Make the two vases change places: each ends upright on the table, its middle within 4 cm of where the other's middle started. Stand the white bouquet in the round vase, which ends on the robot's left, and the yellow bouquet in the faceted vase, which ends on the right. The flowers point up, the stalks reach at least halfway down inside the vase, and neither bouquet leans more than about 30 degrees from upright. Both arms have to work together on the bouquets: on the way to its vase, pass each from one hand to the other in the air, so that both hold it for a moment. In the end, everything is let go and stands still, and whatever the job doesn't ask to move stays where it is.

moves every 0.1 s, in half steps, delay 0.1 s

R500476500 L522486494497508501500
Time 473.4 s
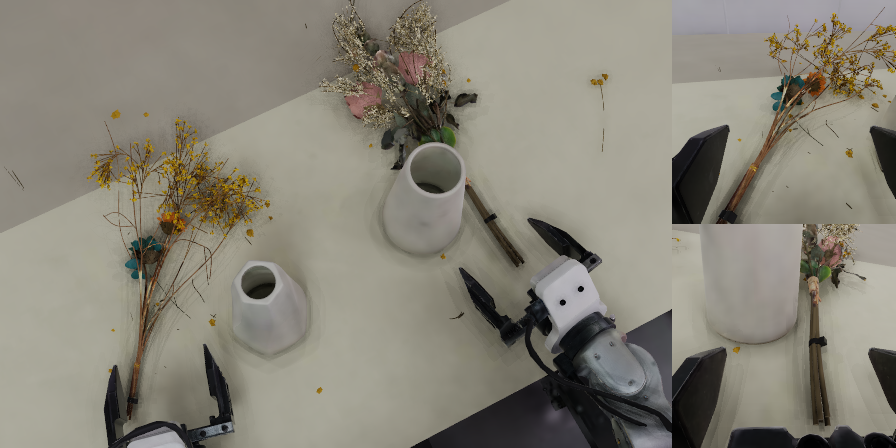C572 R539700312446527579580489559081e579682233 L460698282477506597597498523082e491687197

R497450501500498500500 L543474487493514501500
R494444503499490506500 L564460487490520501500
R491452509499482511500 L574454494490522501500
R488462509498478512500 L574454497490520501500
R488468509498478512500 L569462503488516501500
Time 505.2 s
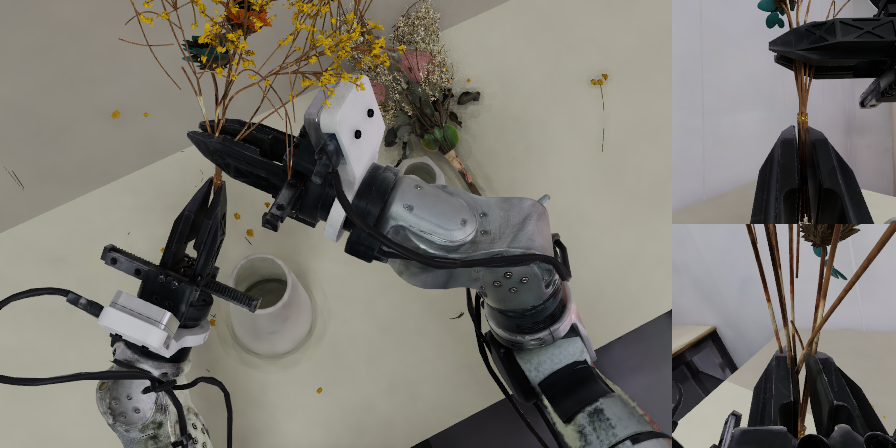C572 R475629311409498542539533586007e541663280 L480644305535449579592502460004e480680231

R501496498502500501493
hold
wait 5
L499502502498500499526
L499502502498502499526
L498500499500500500518
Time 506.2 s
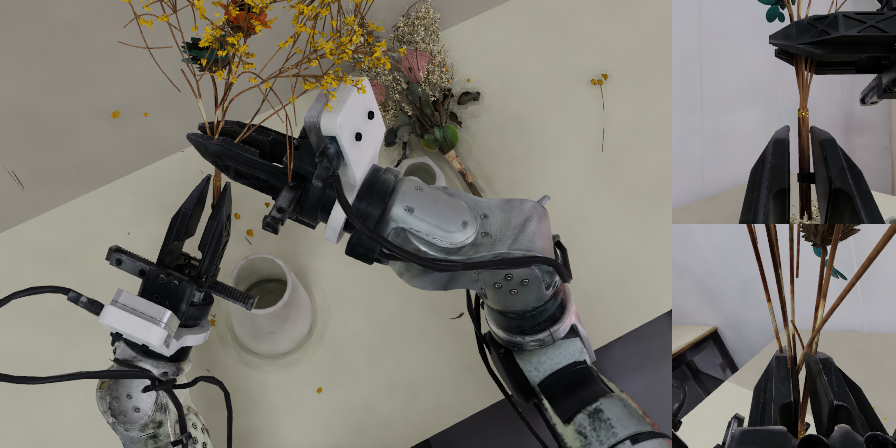C572 R475629310409497541538532587007e541663280 L480644306536450579592502460026e480680231

R502502505
R502502505 L499496497
R502502505 L499496497
R502502505 L499496497
R525514516500504491494 L488496475502500501511
R548522524502504488494 L477498454502500501511
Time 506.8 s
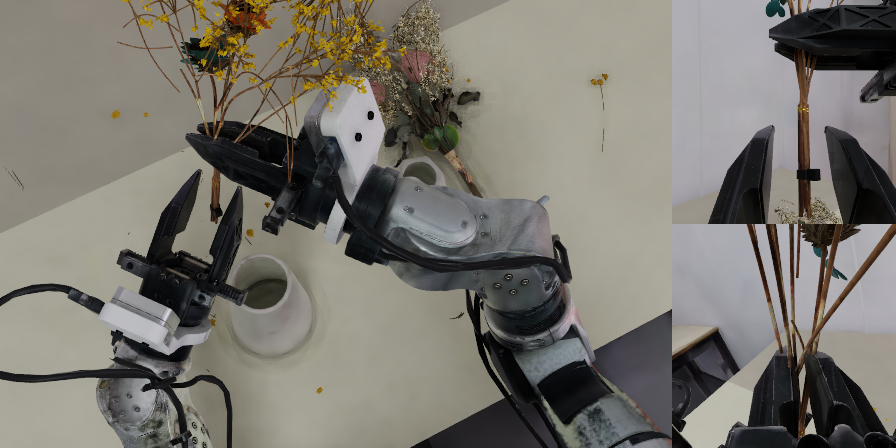C572 R476629312409497542540531586007e543663280 L480645305536451580591502460033e479680229

R567532527502504483494 L473492436499502502516
R567536523501500482494 L475482429499502502511
R571534525502500480494 L478480427496504503506
R546524516500498487494 L486482449
R546526516499500488494 L488482450492506502500
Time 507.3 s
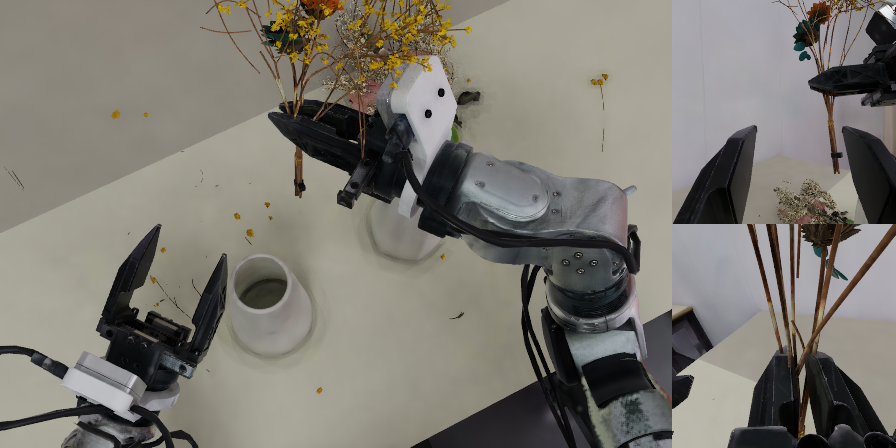C572 R490635318411508545546523586007e554662282 L475644292539456581591502458049e474682219

R555530521500500487494 L488482443486506504500
R567534527502502483494 L486482433483508507500
R549522519502502488494 L490482451489506503500
R543520521500504491494 L491484459492504502510
R540520519500504491494 L490488463493502501510
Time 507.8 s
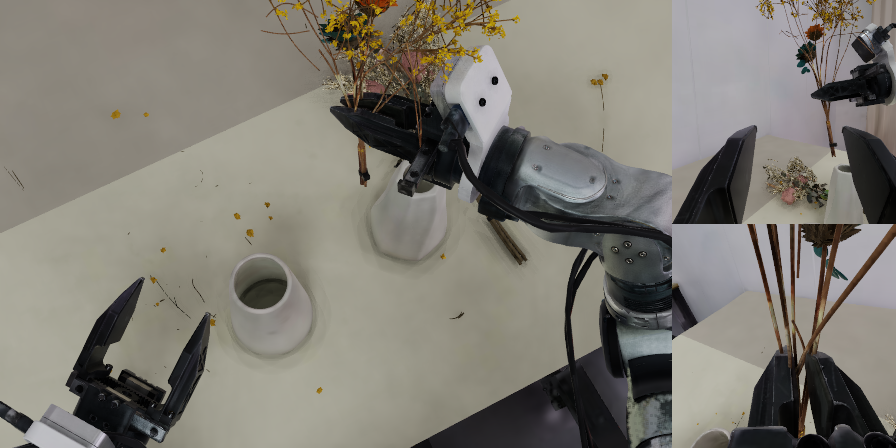C572 R500640321412515545547518587006e564661282 L473642282545467583588500453053e468680211

R542520523500504491494 L488488464492502502506
R535514519501504494494 L489488469493502501500
R532512517500504496494 L489490474495500502500
R525510513500504496494 L490492476
R524508515500504496494 L490492481497500501500
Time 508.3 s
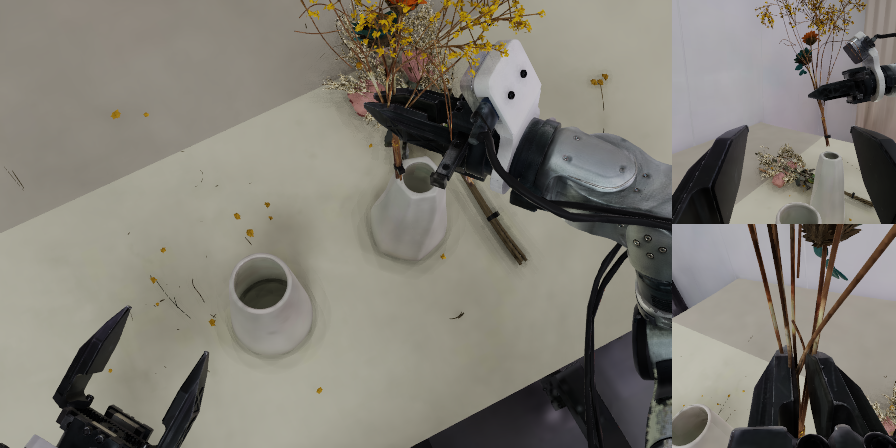C572 R506643324413520545548514586006e569660281 L472641276547473584587499451059e465678207

R524508515500506496494 L490492481
R525510513500506496494 L490494481497500501500
R523510512500504496494 L490494481
R519506510 L490494485
R515504510 L491494491
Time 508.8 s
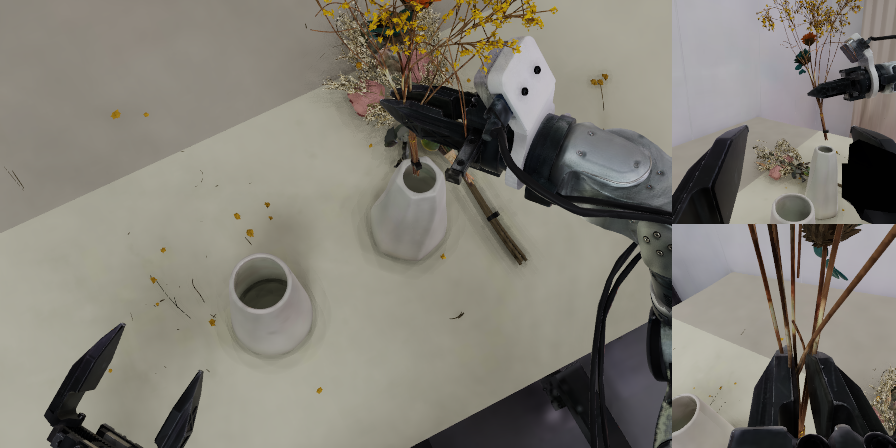C572 R509644325414521546549512586006e572659280 L472641273549476584586498449059e464676205

R510504507 L492494493
R510504507 L491496495
R510504507 L491496495
R510504507 L491496495
R510504507 L491496495
R510504507 L491496495
R510504507 L491496495
R506502506 L491496495
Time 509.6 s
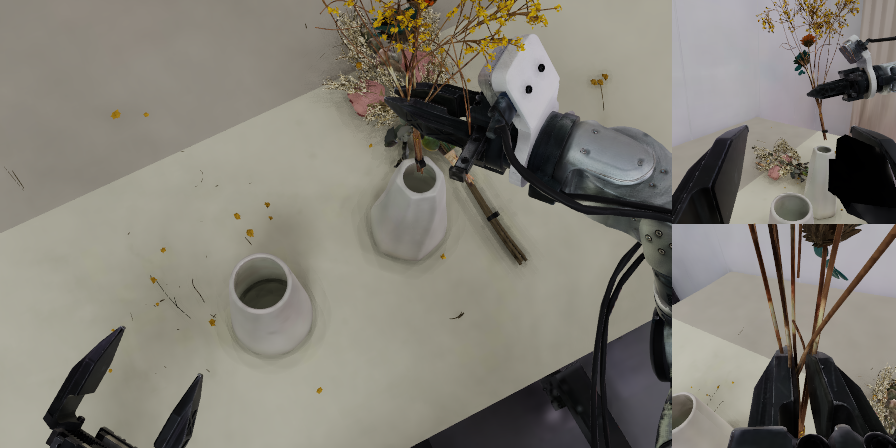C572 R510645326414522546550512586006e572659280 L472640273549475584586498449059e464676205

R507500504 L491496495
R507500504 L493496496
R507502504 L496498498
R507500504 L497498501
R507502504 L497500501
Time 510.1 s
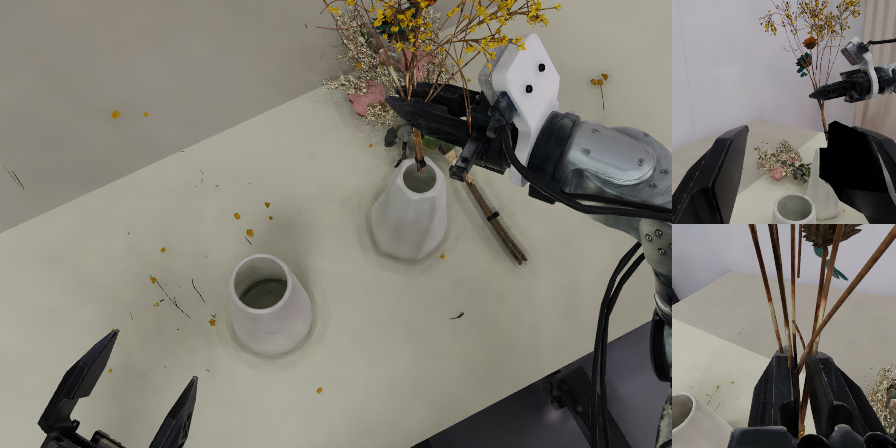C572 R510645326414522547550512586006e573660279 L471640272548475584587498450059e464676204

R507500504
R507500504
R507500504
R505500503
R507500504
R506510506
R505520507
R509542505
R508558498
R510568494
R507568490
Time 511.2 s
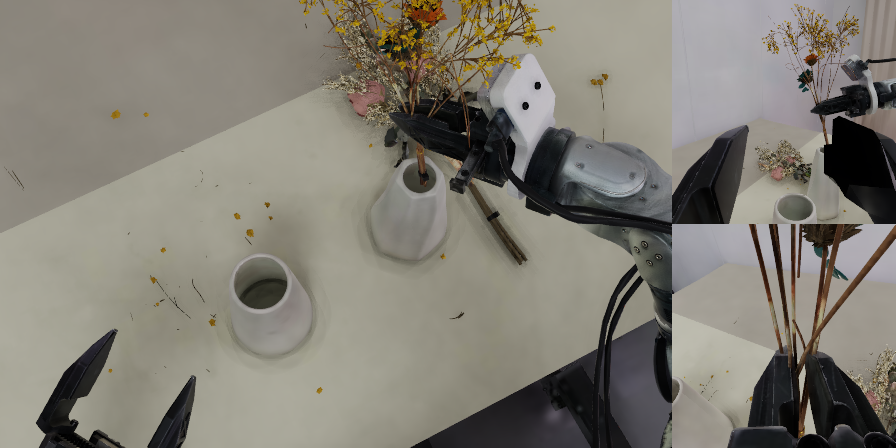C572 R511656326415523547551514585006e575665276 L471640272548475584587498450059e464676204

R507552495
R505540496
R506538497
R507538495
R506528497
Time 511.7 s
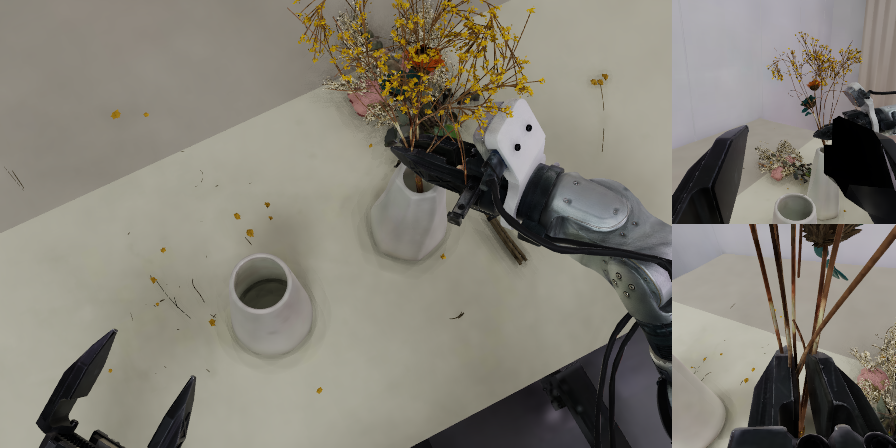C572 R512667324415522547550513585006e577670270 L471640272548475584587498450059e464676204

R504512500
R504506502
R504504502500502500540
R504502500500502500540
R504502500500502500540
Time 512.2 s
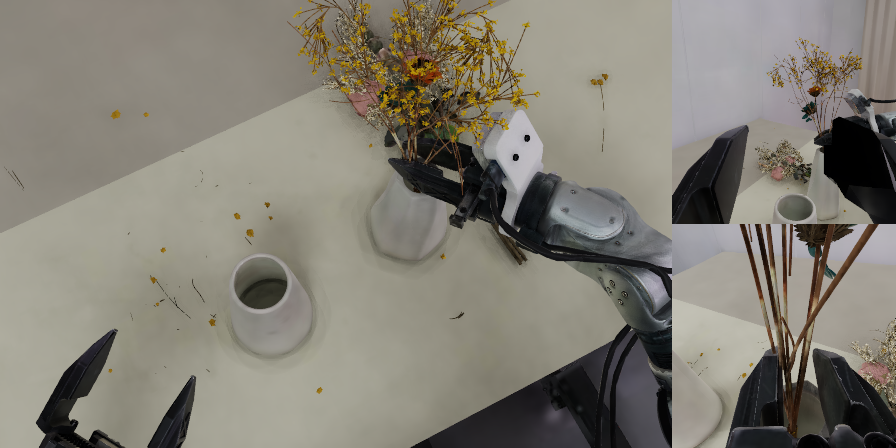C572 R512668324415521547550513585036e577672268 L471640272548475584587498450059e464676204

R504502500498502499523
R504502500498502499510
R504502500
R504500502
R504500502
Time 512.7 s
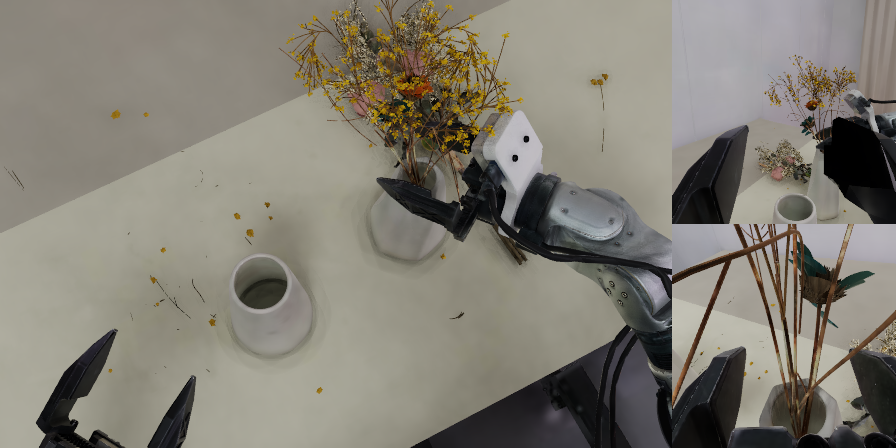C572 R512669324415522547551513585059e578672267 L471640272548475584587498450059e464676204

R504500502
R529500488
R552498476
R569496465
R570492463502502501500
R573492467503504499500
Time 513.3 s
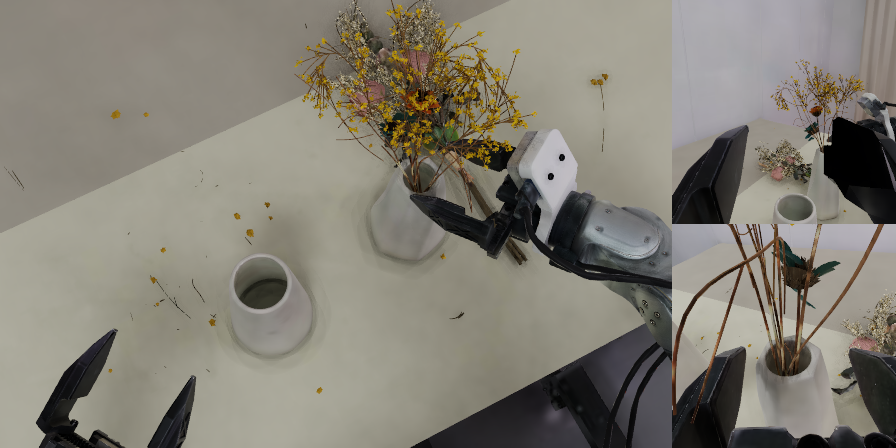C572 R523671319416525548552513584059e584672261 L471640272548475584587498450059e464676204

R568506480499514493500
R563526493495526484500
R545544509491532479500
R534554516490534476500
R525566521488534475494
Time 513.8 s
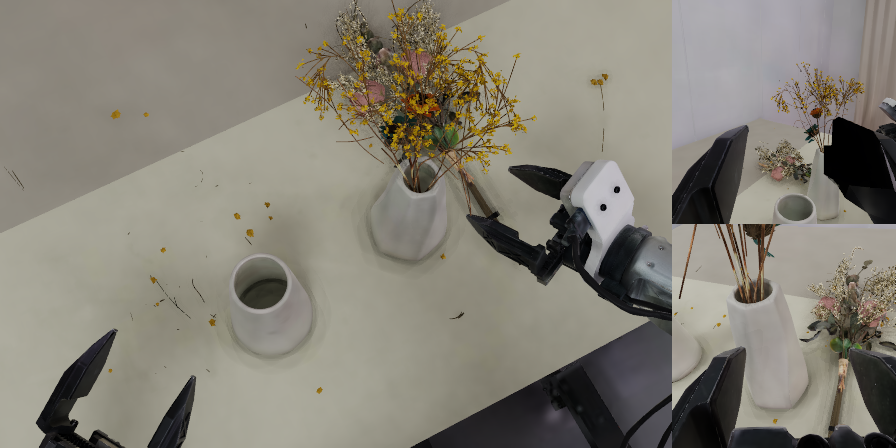C572 R534677318428535560567510574059e589671253 L471640272548475584587498450059e464676204

R521568520488532475494
R516556516491524479500
R516550513492518485488
R515544510493516487488
R513538509495514488493
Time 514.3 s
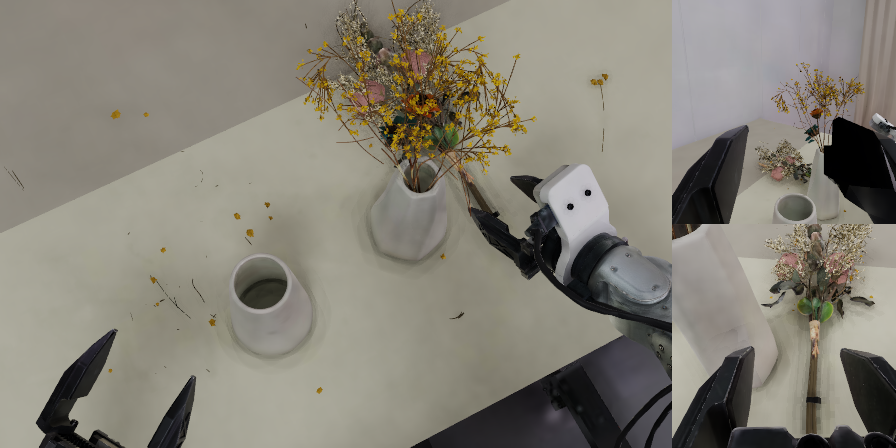C572 R536688321444547568579505561043e586674254 L471640272548475584587498450059e464676204

R512532507497510489500
R511528506496508491500
R509524505497508494500
R509520505498508495500
R510522503497508494500
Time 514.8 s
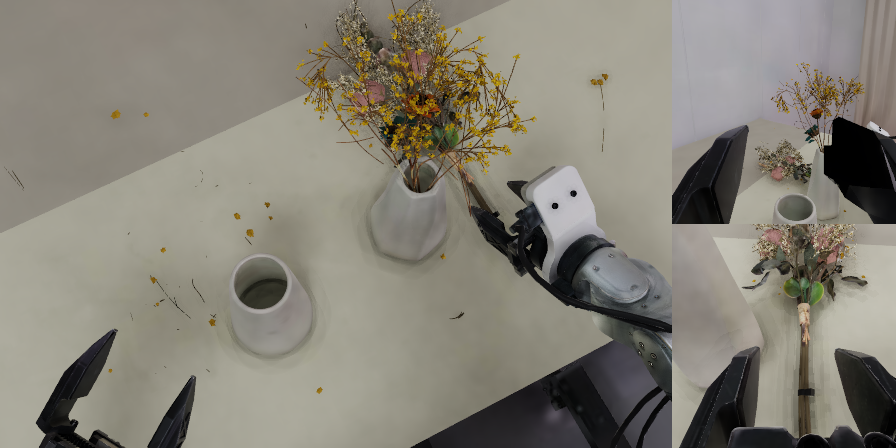C572 R537694323450551570582503556042e584675255 L471640272548475584587498450059e464676204

R509520505499508493500
R507514504498506495500
R508510502
R506504501
R507504499
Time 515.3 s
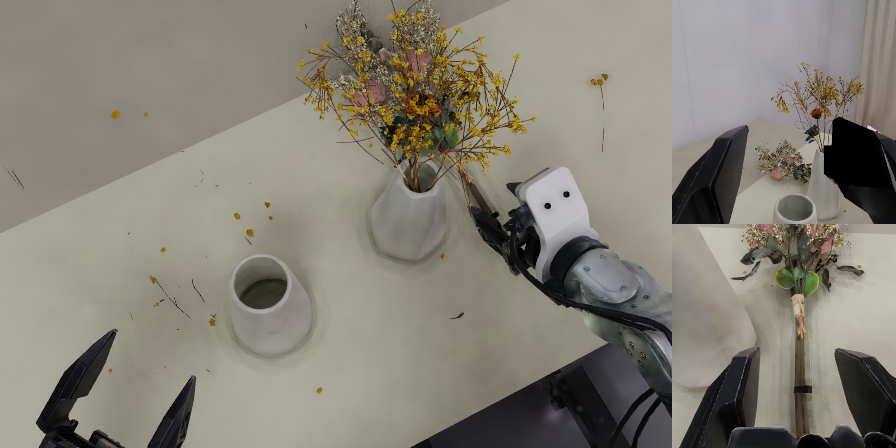C572 R537696324453553571584502554042e583676255 L471640272548475584587498450059e464676204

R507504499
R507504499
R507502499
R507502499
R505502498
R507502499
R505502498
R505502498
R505502498
R505502498
R503512506
R499522515
R496532520501500498495
R495534518501498498495
R498534512
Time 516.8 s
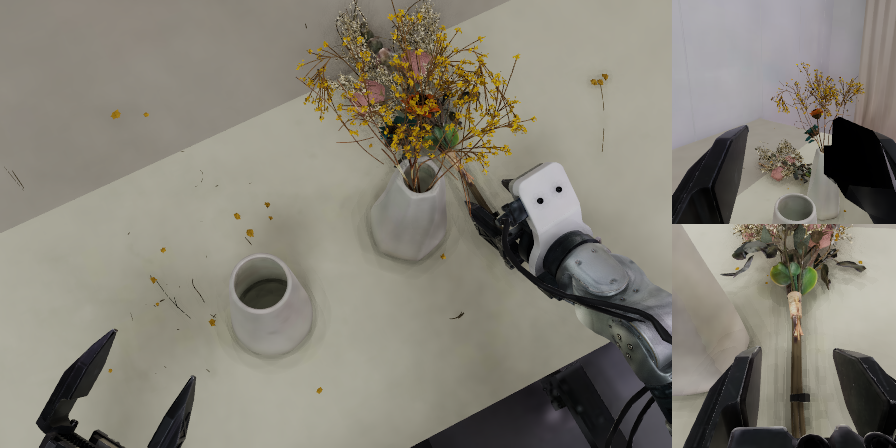C572 R537700326454553571584501554038e582677256 L471640272548475584587498450059e464676204

R499526511
R499522506500500500495
R499518506500500500495
R498518504
R500516504
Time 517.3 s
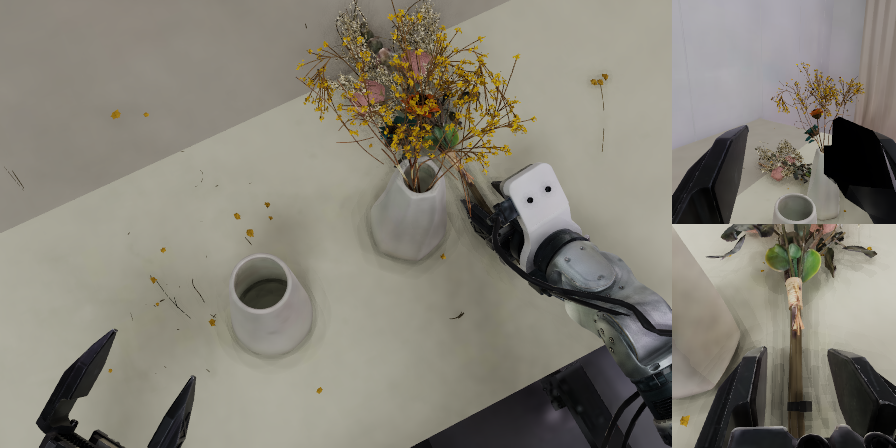C572 R536705328454553571584501554033e580678256 L471640272548475584587498450059e464676204

R501514503
R501512503
R499508502500500500466
R500504500500500500466
R500500500501500498480
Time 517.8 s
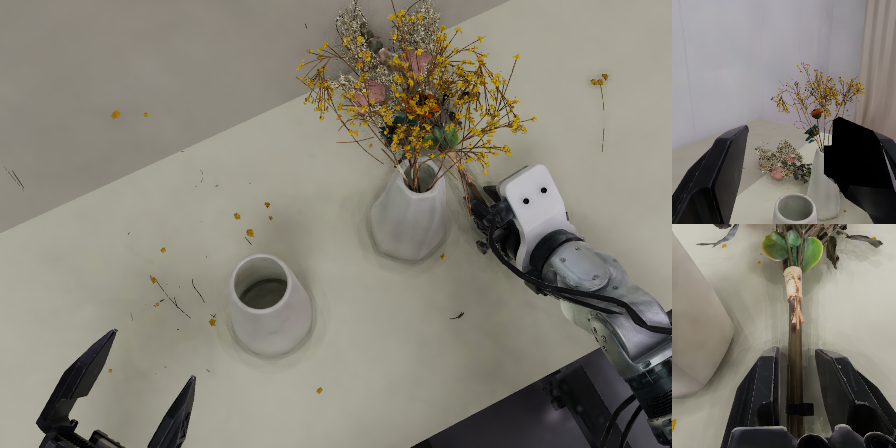C572 R536707329454553571584501554009e579678256 L471640272548475584587498450059e464676204

R501500498501500498491
R501500498501500498491
R501500498500500500491
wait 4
R501482498505500503491
R500462500511500506491
R504438502516504513491
R509422505518510521491
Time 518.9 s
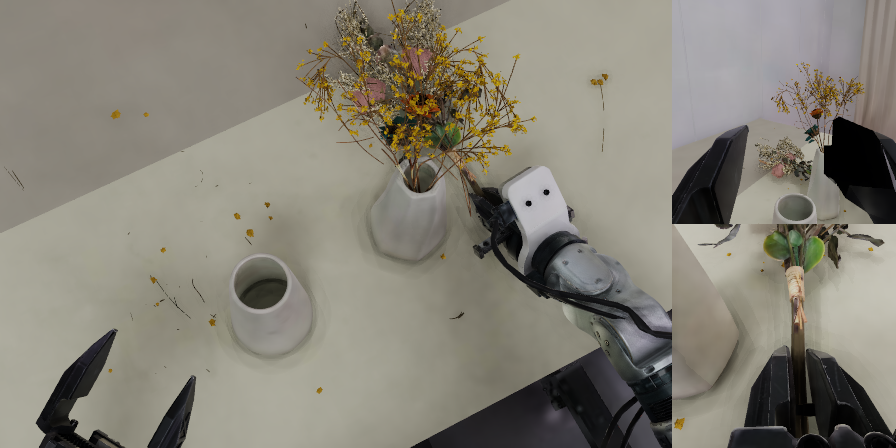C572 R536703328453549573584500554009e580678255 L471640272548475584587498450059e464676204

R517416507521518529491
R519416508520522534491
R522420510520526534491
R524422511519526533491
R525424509518526535491
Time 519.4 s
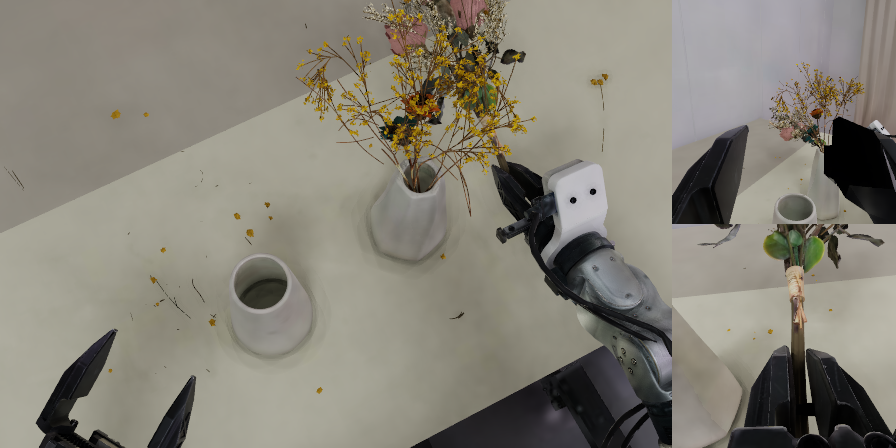C572 R541686330458528586591513540009e579680250 L471640272548475584587498450059e464676204

R526428507518526535491
R527432505518526535491
R527432505518528535491
R524430502518526535491
R522428501520524534491
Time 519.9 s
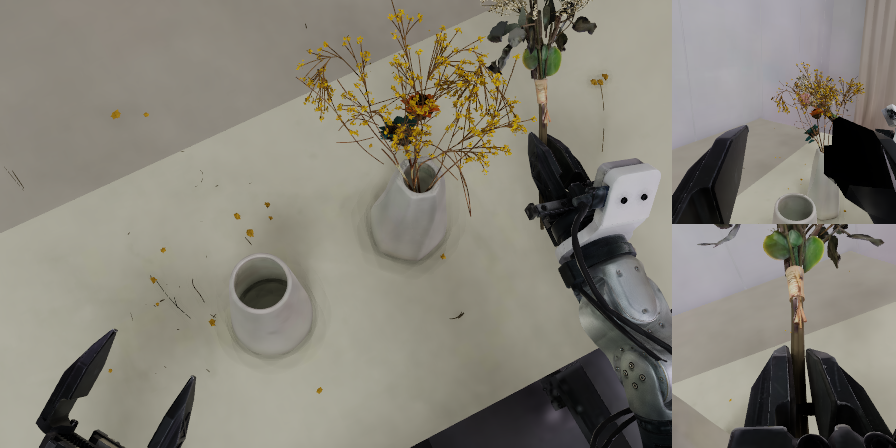C572 R547672332474508596592532522009e574684247 L471640272548475584587498450059e464676204

R519426490523520533491 L502500501497500501500
R515426481525518534491 L504500502496500500500
R502424462530508528491 L508500502495500497500
R494426449533502523491 L513498500
R490446456527498513491 L511498501497500496500
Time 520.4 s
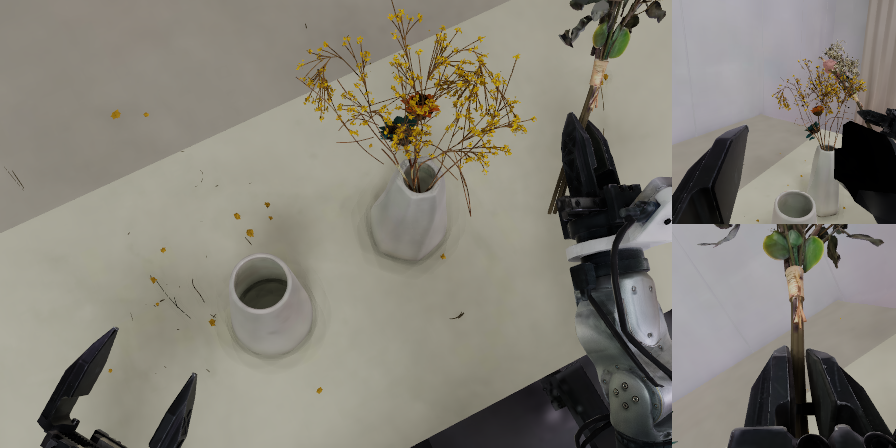C572 R551657327487485598585549519009e569686243 L471640273547477585587497451059e463676204

R480458448527490505491 L511500501
R472464435530484500491 L511500501496502495500
R472472439525484500491 L511500501
R466472436527480496491 L511502501495502497500
R461478429528476490491 L512500502495500497500
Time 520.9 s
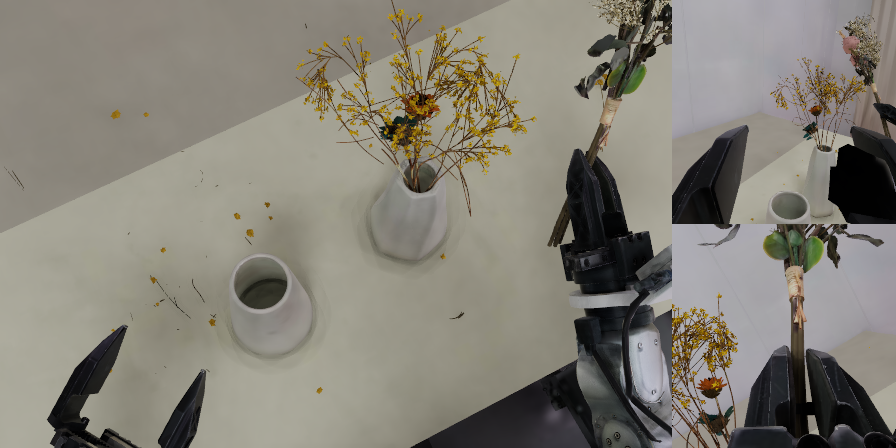C572 R548650315480467592582545534009e568686232 L473640273546478586587494452059e464676205

R468484442523480492491 L511500501
R464484440523478492491 L512500502497502496500
R459488432525476488491 L512500502497502496500
R469492447518482492491e521482466 L511500501
R467490443521478491491e521482473 L511500501496502495500
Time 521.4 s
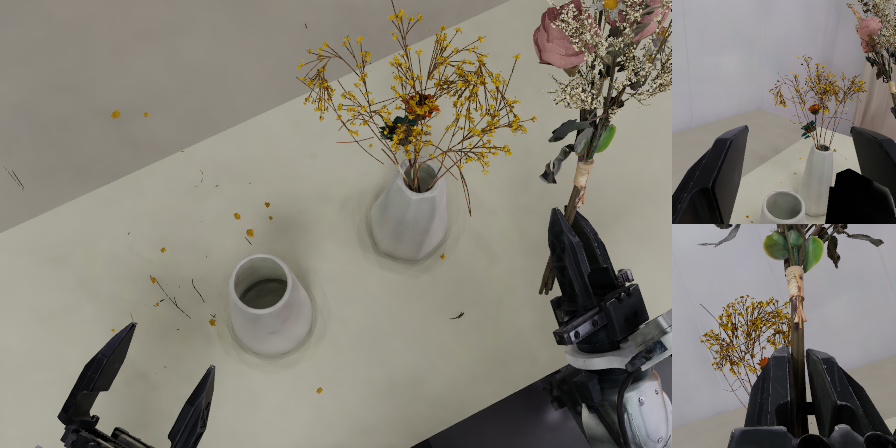C572 R542648302464455582580531552009e570683222 L474640274545480587588491452059e463676205

R458494434523474487491 L512502502496500495500
R452500424525472487491 L514502503495500497500
R447498421528470486491 L514500503495500497500
R442500426528468486491 L514502503494502494500
R439500428525468487491 L517502502494502494500
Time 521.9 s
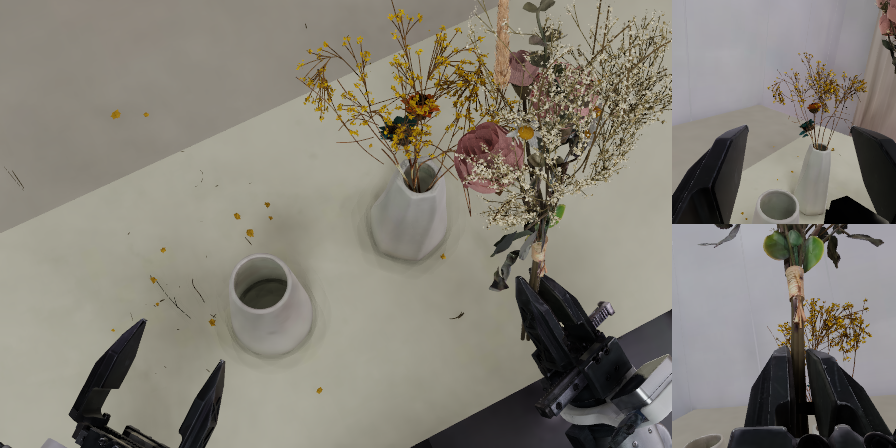C572 R532646287444446563570510571009e572680218 L476640275544482588588488454059e463676206

R430502437525468488491 L514502503494502494500
R423504445523468487491 L514502503493502496500
R440504463515478492491e501510519 L511502501
R439504483510480494491 L511502501
R428506498505482496491 L511502501497500496500
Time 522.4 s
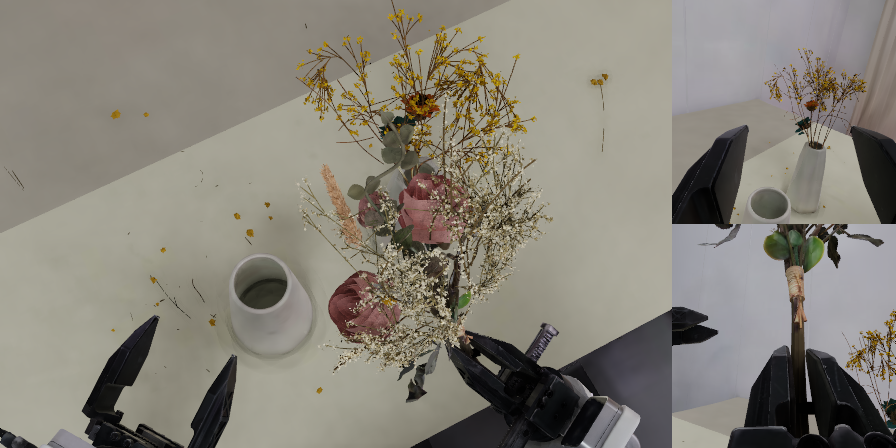C572 R518646278429443541555491583009e570682221 L478641275543485589588484455059e463676207

R417508505504480497491 L512502502
R418516517497484496491 L512502502496502495500
R421514528495486497491 L511502501
R423514533492488498491 L511502501495502497500
R445514522492490498491 L509502500
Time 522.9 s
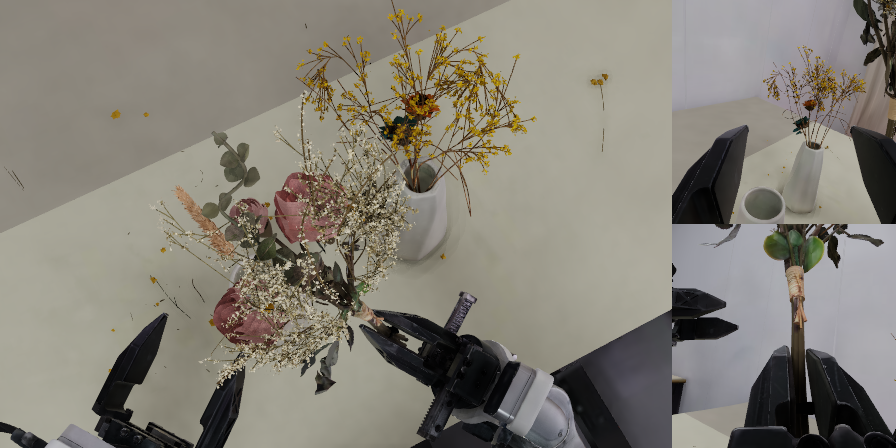C572 R502647284424443531546487588009e563687233 L479641276542486590588481456059e463676208

R452514517491492500491 L511500501
R455510516493492501491 L511502501497500496500
R453506515495492502491 L511502501
R463506510496492500491 L509502500497502496500
R469504506497494501491 L511502501495502497495
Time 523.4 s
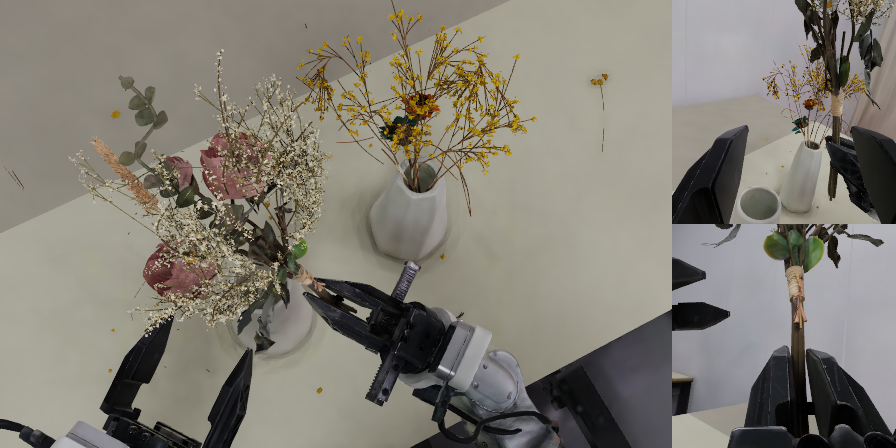C572 R493649289423444531543490590009e556688241 L480641276541487590588480457059e463676208

R473502504497494501491 L511502501495502497495
R479500500e492498514 L509502500e496496495
R483498498 L509502500
R485498494499494502491 L506500501
R483496493498494504491 L508500502497502496500
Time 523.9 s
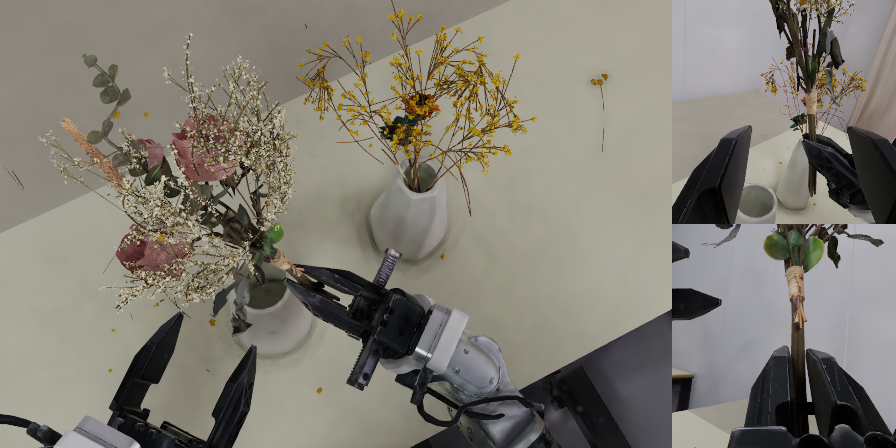C572 R490650291422446531543490590009e554688244 L481641277541489591588478458055e462675208

R483494493500494504491 L510500503496500495500
R486494492500494504491 L514502503494500494500
R490494490500494504491 L514504503494500494500
R492494489 L517504502494502494500
R492492489 L514502503494502494500
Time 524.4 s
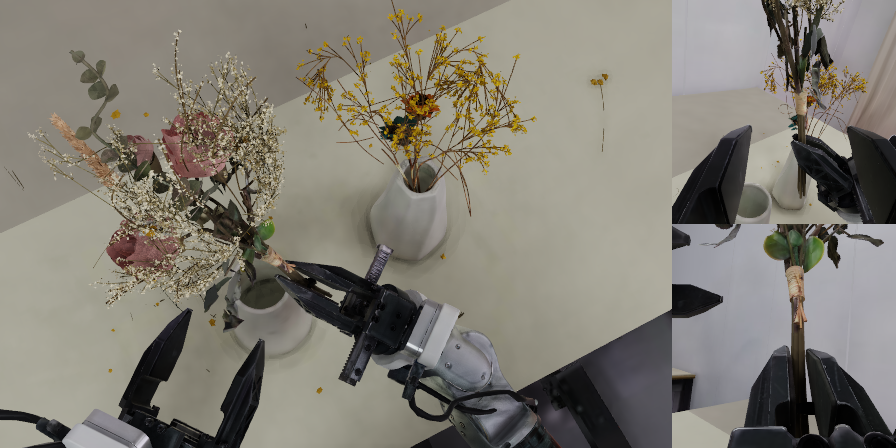C572 R489650292422446531542490590009e553687245 L483641278539491592588474460055e462675209

R492492489 L512502502496502495500
R492492489 L509502500
R493492487 L505502498
R493492487 L505500498
R496494491
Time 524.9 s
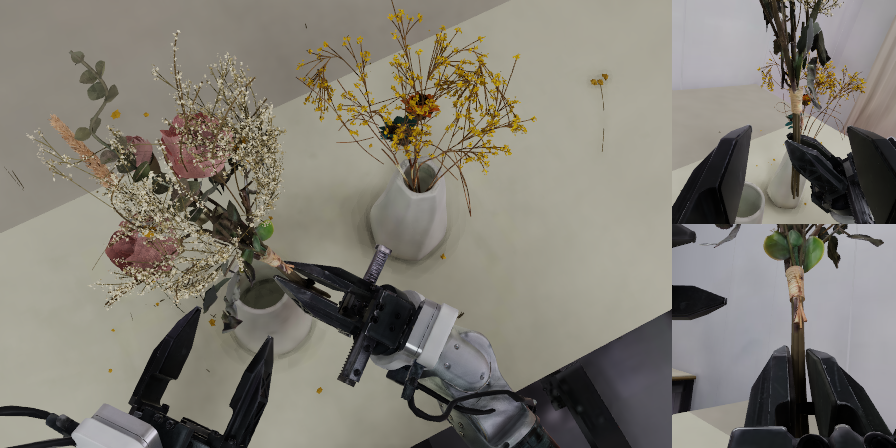C572 R489650292422445530542490590009e553687245 L484641278539492592588473460055e462675210

R496494491
R498494492
R495496493
R495496493
R497496494
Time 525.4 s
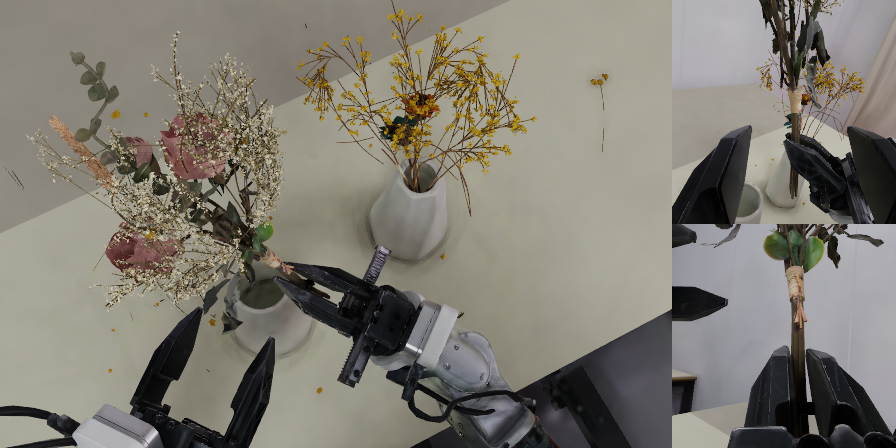C572 R489650292422445530542491590009e553687245 L484641278539492592587472460055e462675211

R496494491
R496494491
R496494491
R495496493
R495496493
R495496493 L505500516
R495496493 L511500531
R495496493 L514500546500500500491
R495496493 L511502547498498499491
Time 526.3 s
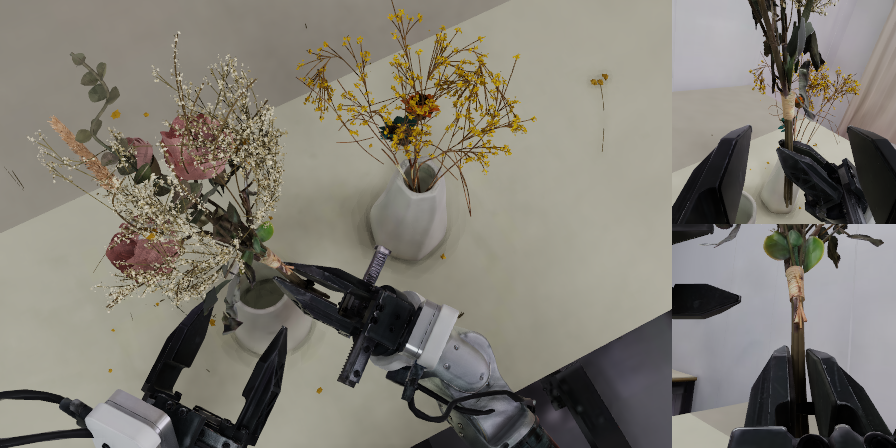C572 R489650291422445530541490590009e553687245 L487640282542491590586473458051e463675214

R495496493 L509504541497498501495
R497498494 L506504535
R498496495 L502504522
R498496495 L501502519500496500495
R497498496 L499500518500498500495
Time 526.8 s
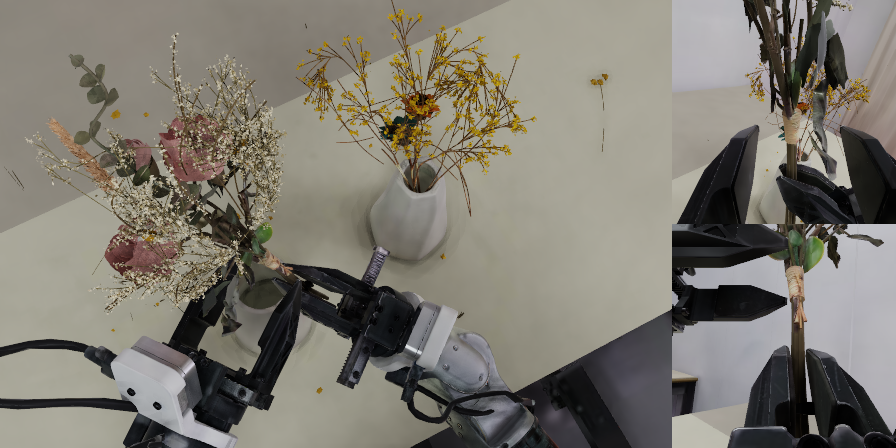C572 R489649291422445530541491591009e553687245 L490641288542492591586472458044e464674221

R497498496 L501498519
R497498496 L501500519
R498496495 L501500514
R498496495 L499498515
R498496495 L501496514
